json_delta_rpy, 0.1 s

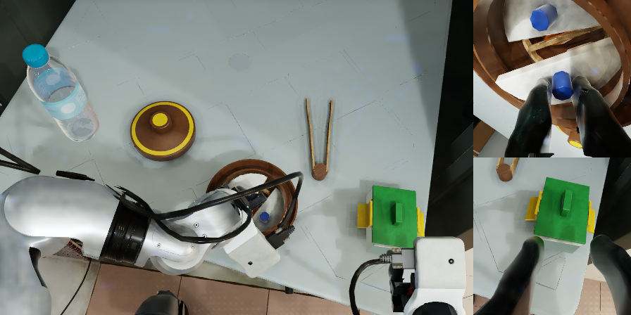R 237 -250 115, 79 -3 -62, 7 -99 14, 34. L 303 -10 84, 48 -10 -87, -55 74 -39, 15. Camera 88 -32 681, 43 5 -90, 11 -99 0

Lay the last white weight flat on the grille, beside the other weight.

{"right": {"grip": 0.49}, "left": {"position": {"x": 1.2, "y": -0.3, "z": -2.1}, "rotation": {"roll": 1.4, "pitch": 2.7, "yaw": 0.2}, "grip": 0.00}}
